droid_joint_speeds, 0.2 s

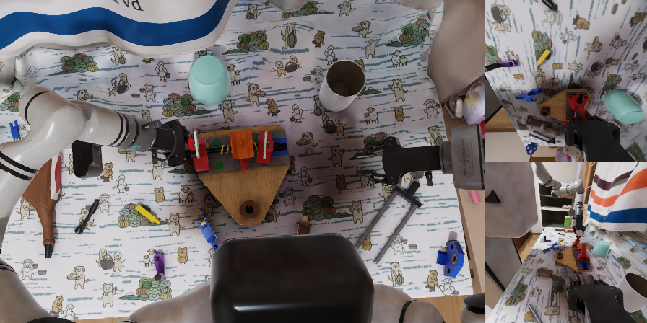R joints 8 93 -69 -72 -88 -105 77, 257 -213 149, 10 83 -56, 99 -5 10, 27. L joints -34 -84 110 89 97 77 52, 318 116 114, 3 -50 -86, 100 6 0, 20. Camera 109 28 964, 20 -1 -98, -7 -100 0

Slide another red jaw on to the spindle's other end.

[0.00, 0.00, 0.00, 0.00, 0.00, 0.00, 0.00, 0.59, -0.06, -0.04, 0.03, 0.01, 0.04, -0.01, -0.08, 1.00]
